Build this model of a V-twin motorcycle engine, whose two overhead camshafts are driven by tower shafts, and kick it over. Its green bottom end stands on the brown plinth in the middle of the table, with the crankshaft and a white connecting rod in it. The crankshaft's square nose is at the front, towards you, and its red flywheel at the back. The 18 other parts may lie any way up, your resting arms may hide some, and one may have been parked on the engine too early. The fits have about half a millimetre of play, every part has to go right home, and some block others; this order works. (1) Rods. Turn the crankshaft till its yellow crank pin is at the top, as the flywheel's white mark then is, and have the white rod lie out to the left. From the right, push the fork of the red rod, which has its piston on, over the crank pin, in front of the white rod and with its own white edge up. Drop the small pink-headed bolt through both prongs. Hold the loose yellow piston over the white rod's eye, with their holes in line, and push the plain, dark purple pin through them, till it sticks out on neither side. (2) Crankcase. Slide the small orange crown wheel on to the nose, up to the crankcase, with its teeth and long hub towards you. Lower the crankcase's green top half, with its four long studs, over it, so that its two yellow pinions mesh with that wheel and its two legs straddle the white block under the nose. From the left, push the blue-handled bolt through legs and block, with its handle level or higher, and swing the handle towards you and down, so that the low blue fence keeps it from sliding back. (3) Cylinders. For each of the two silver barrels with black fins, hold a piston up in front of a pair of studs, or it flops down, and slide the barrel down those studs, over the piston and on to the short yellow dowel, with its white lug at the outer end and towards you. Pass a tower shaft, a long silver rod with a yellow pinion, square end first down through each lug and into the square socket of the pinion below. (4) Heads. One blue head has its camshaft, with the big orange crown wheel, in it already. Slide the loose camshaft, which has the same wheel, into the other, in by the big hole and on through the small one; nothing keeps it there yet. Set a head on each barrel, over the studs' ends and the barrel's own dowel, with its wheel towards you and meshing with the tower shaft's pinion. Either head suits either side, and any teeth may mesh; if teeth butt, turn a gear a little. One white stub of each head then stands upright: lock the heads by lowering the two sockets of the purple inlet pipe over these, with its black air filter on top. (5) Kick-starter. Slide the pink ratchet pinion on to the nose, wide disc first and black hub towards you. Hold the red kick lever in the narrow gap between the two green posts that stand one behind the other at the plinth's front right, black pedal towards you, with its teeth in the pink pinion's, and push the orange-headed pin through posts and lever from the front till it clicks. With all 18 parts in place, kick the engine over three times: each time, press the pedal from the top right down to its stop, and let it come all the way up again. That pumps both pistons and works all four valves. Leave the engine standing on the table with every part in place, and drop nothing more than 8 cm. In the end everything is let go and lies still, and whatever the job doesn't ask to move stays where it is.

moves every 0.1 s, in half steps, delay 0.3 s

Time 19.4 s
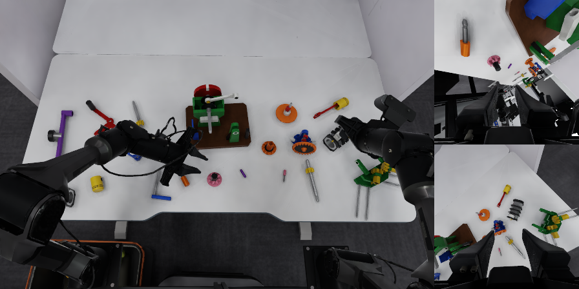C567 R592666329508587549581522447056 L494683314571570496549454574033

R533540570494520506500 L480478507528506505500
R527530555496514504500 L482484507522504505500
R527532555496514502500 L482482507524504505500
R529538559496516504500 L482480507526506505500
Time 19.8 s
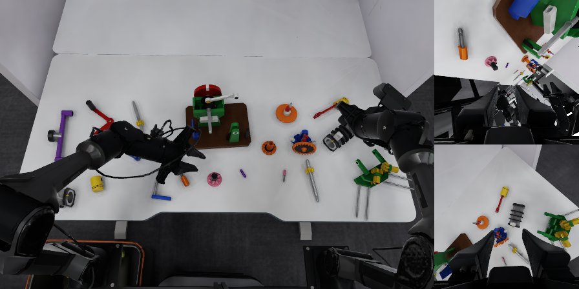C567 R595672338509590543575523438056 L492679314571570502553445565033

R531546567496518504500 L480474507530508505500
R526534551498514502500 L482482507524504505500
R526536549498514502500 L482482505524504505500
R529542555498516502500 L482480507526504505500
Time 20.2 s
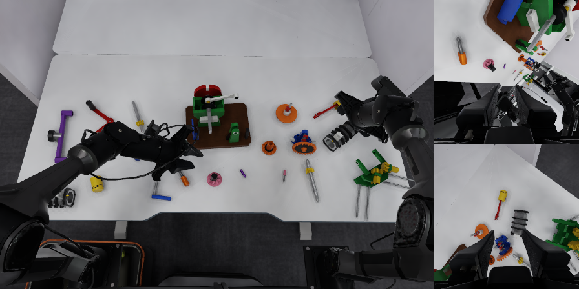C567 R598679347509592539569523431056 L490675315571571507556438555033

R533552562498518504500 L480476507530506505500
R528540549498514502500 L484482507524504505500
R528540549498514502500 L482480507524504505500
R531542555500516502500 L482478507528504505500
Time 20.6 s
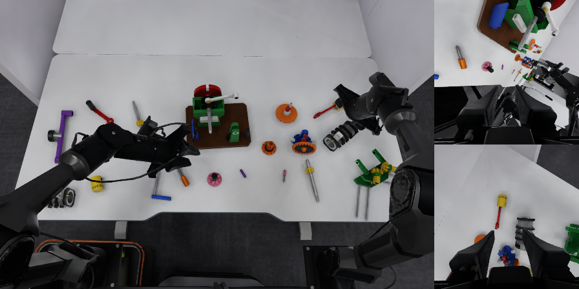C567 R601687356510593536562522425056 L489670315570570513559433544033

R535550560500518502500 L480474507532506504500
R530538543500514500500 L482480507524504505500
R530532541500512500500 L482480507524504505500
R530528543500512500500 L482478507524504505500
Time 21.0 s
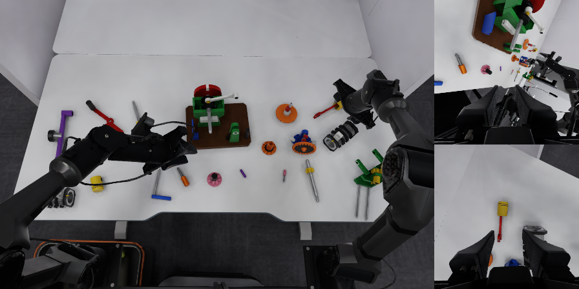C567 R604695364510594533555523420056 L487666315570569519562428532033

R530526543500512500500 L484478507526504505500
R526526533500510500500 L484480507524502505500
R521518519498508498500 L486488507518500505500
R516508509 L486486507518502505500
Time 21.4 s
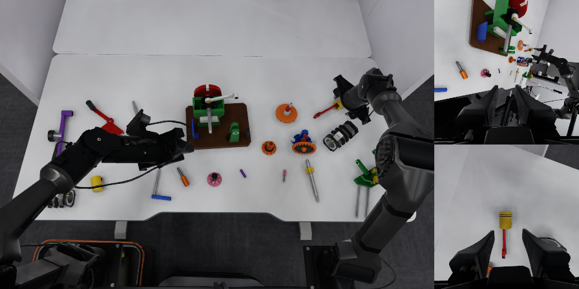C567 R607701372511594533550524416056 L485662315570567523564426520033

R512500501 L486484507520502505500
R510498498 L486482507520502503500
R510498498 L486482507520502503500
R508498498 L486484507520500503500
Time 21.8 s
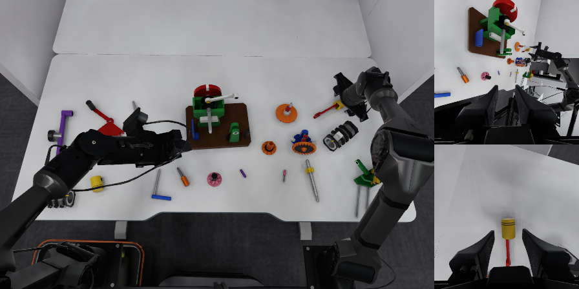C567 R609704374512594533547524415056 L484659315570566527566426512033

R508498498 L488488505516500503500
R506500498 L488490507514500503500
R504500500 L488490507514500503500
L490492506512498501500
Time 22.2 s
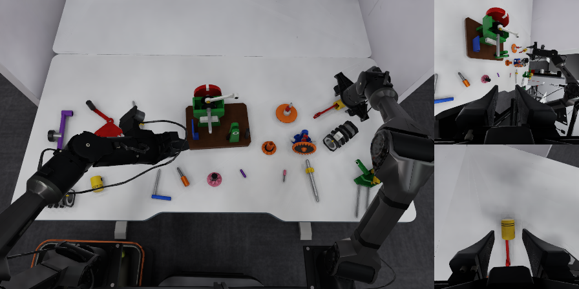C567 R609703374513594532547523415056 L483656315570564531567426503033

L492494504508498502500
L492498504506496502500
L492500506504496500500
L494500506504496500500
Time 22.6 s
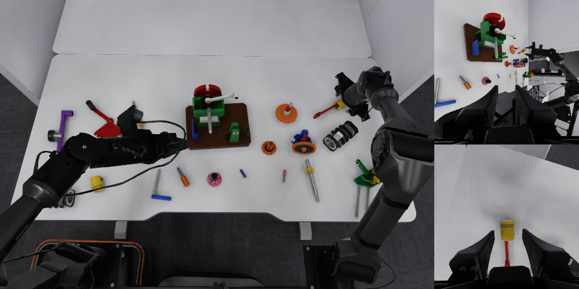C567 R610703374513594532547522415056 L483655315570564532568426499033

L494500506
L496500504
L498498502
hold
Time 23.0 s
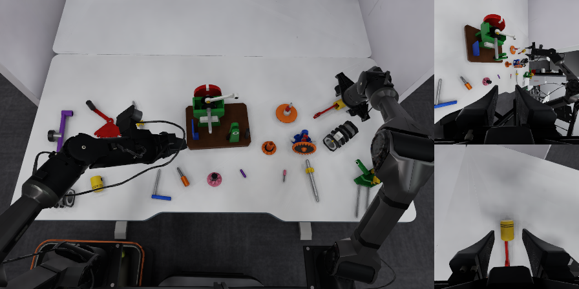C567 R610704374513594532547522415056 L482655316569564533568427499033

hold
hold
hold
R500510504500498502500
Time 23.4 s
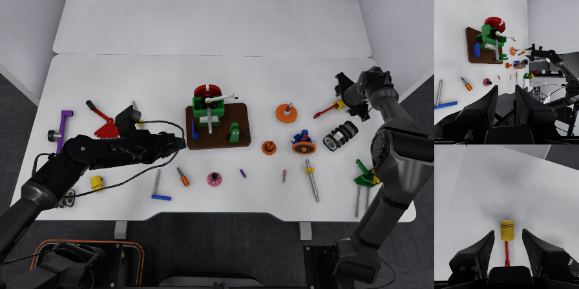C567 R610704374513594532547522415056 L482655316569563535568426499033

R500518508
R498520510
R496514510
R497510512
R497510514
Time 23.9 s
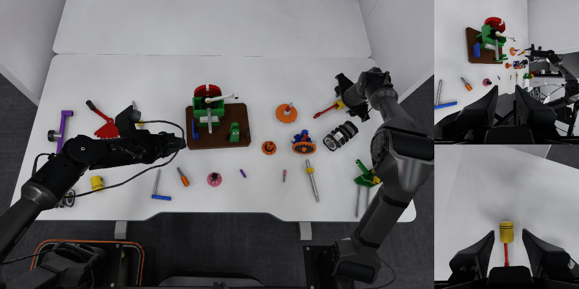C567 R611706374513594531547521414056 L482655316569563535568426499033

R497508514
R497510514
R497512514
R497508512
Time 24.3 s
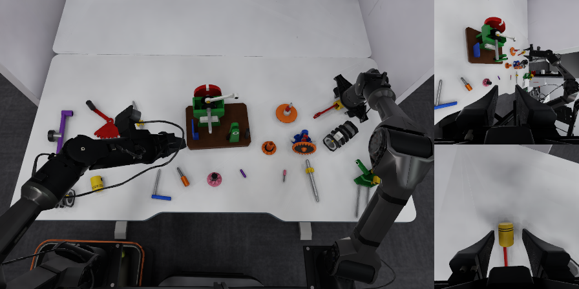C567 R611708375513594530547521414056 L482655316569563535568426499033

R496502510
R496498508
R496498508
R496498506
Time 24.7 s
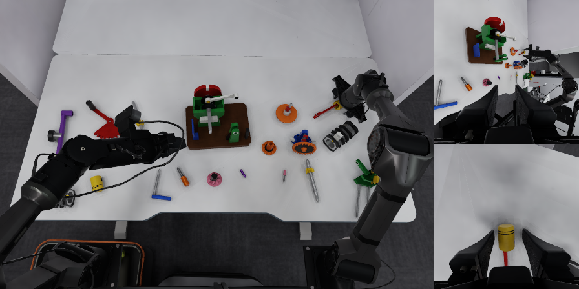C567 R611710376513594530547521414056 L482655316569563535568426499033

R496498506
R496498506
R496500502
hold
hold
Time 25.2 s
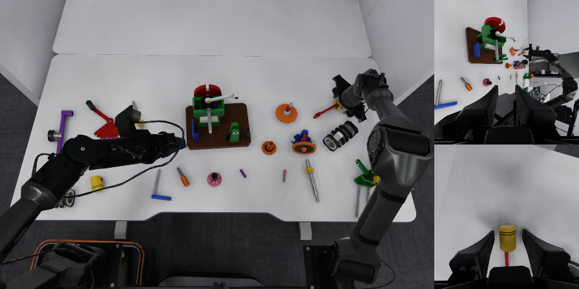C567 R611710377513594532547522415056 L482655316569563535568426499033

R498500500500500502460
R498500498500500502460
R500500498500500500460
R500500498498500500469
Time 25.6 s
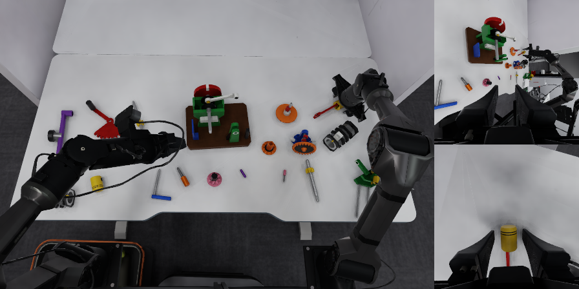C567 R610710377513594532547523415041 L482655316569563535568426499033

R502502498498500500469
R500500498500500500469
hold
hold
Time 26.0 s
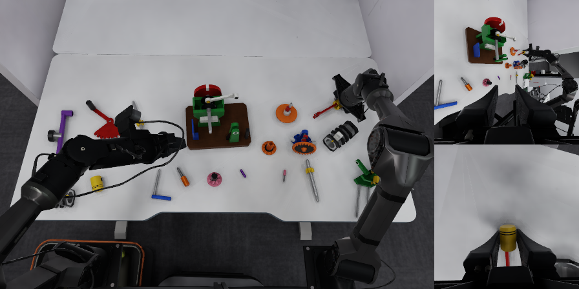C567 R610710377512594532547523415032 L482655316569563535568426499033

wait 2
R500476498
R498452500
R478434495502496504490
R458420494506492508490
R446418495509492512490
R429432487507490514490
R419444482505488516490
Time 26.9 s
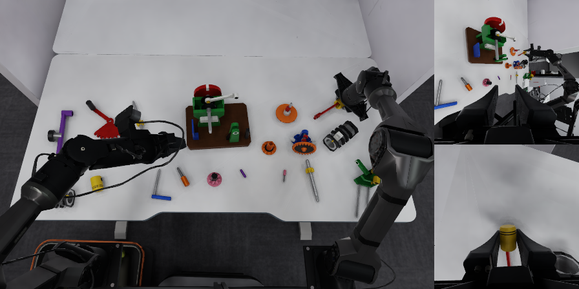C567 R609703376510594532547524415032 L482655316569563535568426499033

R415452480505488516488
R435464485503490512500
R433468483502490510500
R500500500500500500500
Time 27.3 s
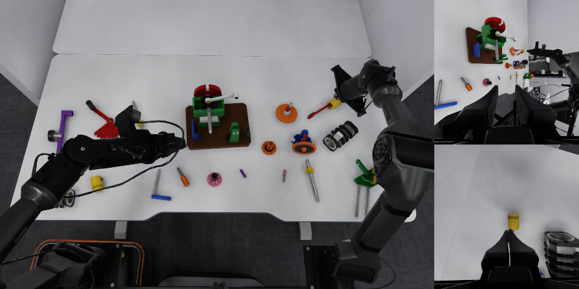C567 R598693374501593536549531419000 L482655316569563535568426499033

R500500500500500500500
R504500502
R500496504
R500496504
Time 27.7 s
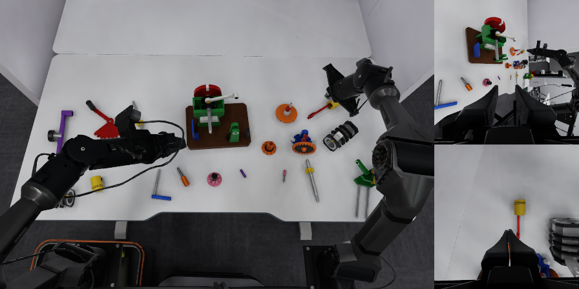C567 R592691372497593537550533420000 L482655316569563535568426499033

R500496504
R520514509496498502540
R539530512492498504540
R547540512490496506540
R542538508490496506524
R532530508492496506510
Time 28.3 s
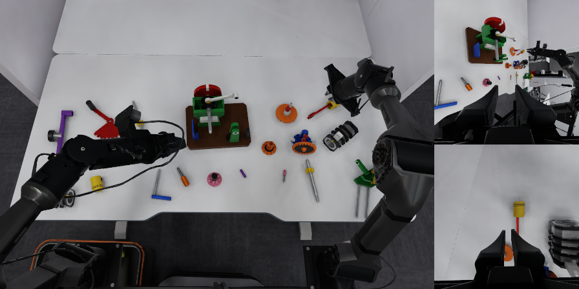C567 R595692373496593536551533420031 L482655316569563535568426499033

R518516507496498504500
R514514505496498504500
R512512503
R512512503498498504500
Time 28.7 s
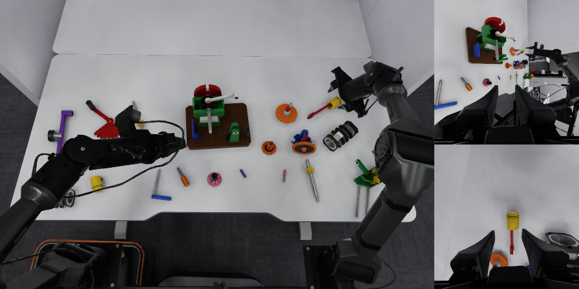C567 R602698374493595532550531419055 L482655316569563535568426499033

R514512503
R512512505498498504500
R512512503
R510510504496498504500
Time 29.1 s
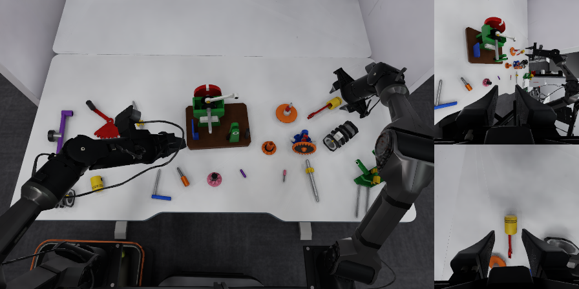C567 R604700375491595531550531419055 L482655316569563535568426499033

R506506502
R502502502
hold
hold
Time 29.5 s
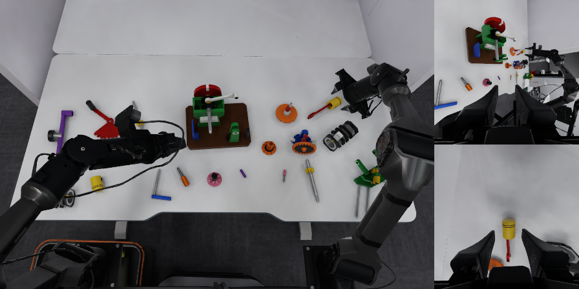C567 R606702375490595530551531419055 L482655316569563535568426499033

hold
R498512506
R496520508
R494526508500500498500
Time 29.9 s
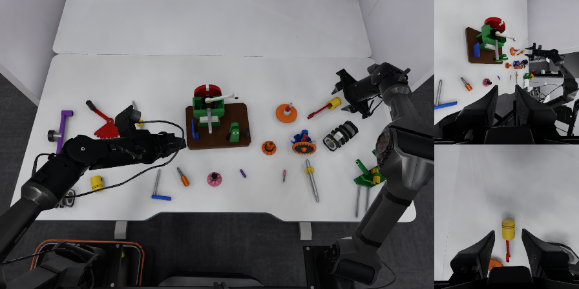C567 R606702375490595529551531419055 L482655316569563535568426499033

R494518508
R496514510
R496516510
R494518508
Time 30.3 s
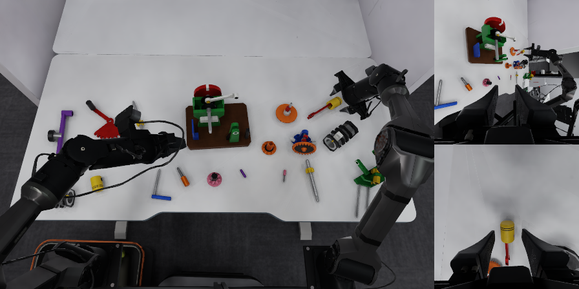C567 R605705376489595529550530419055 L482655316569563535568426499033

R496518508
R496516510
R496510508
R496506508
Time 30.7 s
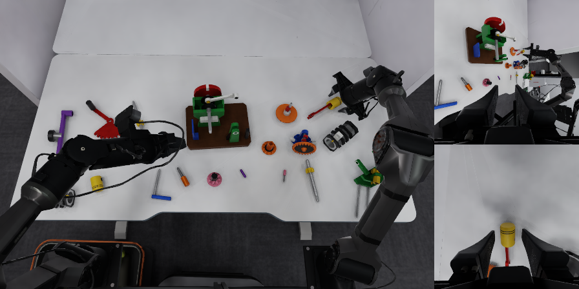C567 R605708376489595528550530419055 L482655316569563535568426499033

R498500508
R498500508
R498500506
R498498506
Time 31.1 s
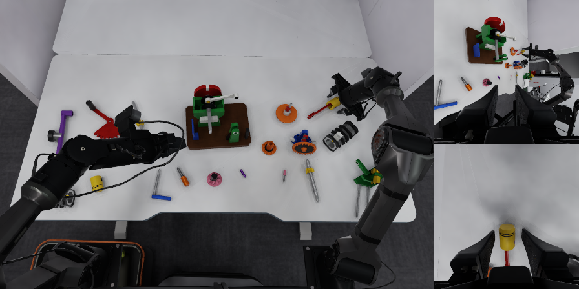C567 R605709377489595528551530419055 L482655316569563535568426499033

R498498506
hold
hold
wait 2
R502500500500500500460
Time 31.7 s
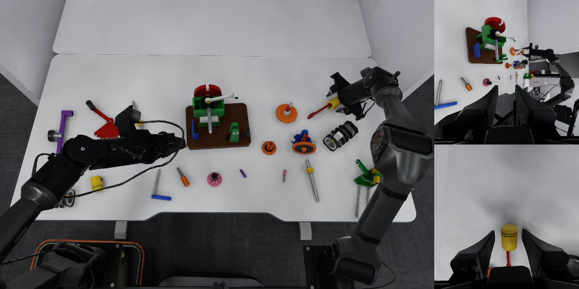C567 R604709377490595529551530419055 L482655316569563535568426499033

R502500500500500500460
R500500500500500500460
R502500500500500500469
R500502500500500500469
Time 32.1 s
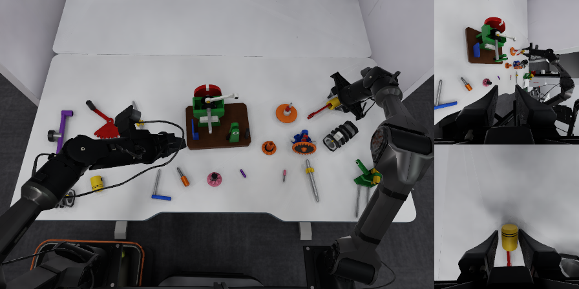C567 R604709378490595529551530419031 L482655316569563535568426499033

R500500500500500500469
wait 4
R500478500 L505496486514496509500
R502454502 L513494471527492519500
R488430503504502500490 L513498469535492518500
R472412505508502500490 L509502478537494514500
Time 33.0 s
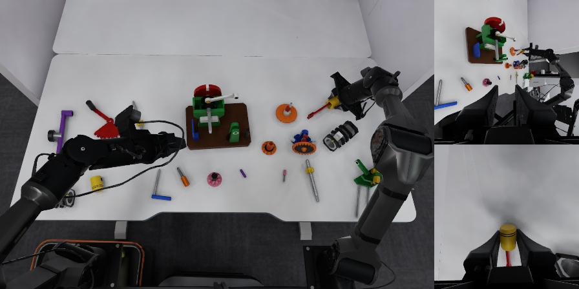C567 R604709378490595530551531419031 L482655315569563536568427497033

R464408508512504499490 L507504486535498510500
R450414504512504499490 L515506487532502502500
R444420499512504499490 L523508489532504496500
R438426495512504499490 L529510487534508494500
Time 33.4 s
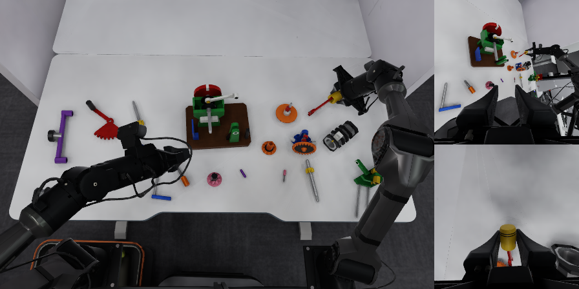C567 R602698380491594533549533420031 L484655309562562549575436486033

R454444496510502500490 L522504493526506495500
R452448494514500499490 L524504491526508495500
R443448489518500499490 L527510489528510495500
R435442485522500499490 L533516484530512495500
